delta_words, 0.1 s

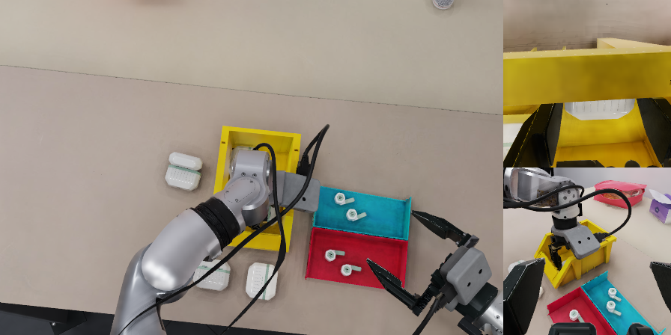R 184 805 148, -71 22 66, 68 1 73, 81. L 19 985 232, 12 99 -6, -14 -4 -99, 56. Camera 1005, 0 96 29, 100 0 0

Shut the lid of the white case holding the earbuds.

R right 0 tipaway 0 open 1 L left 3 away 3 tipleft 1 open 12
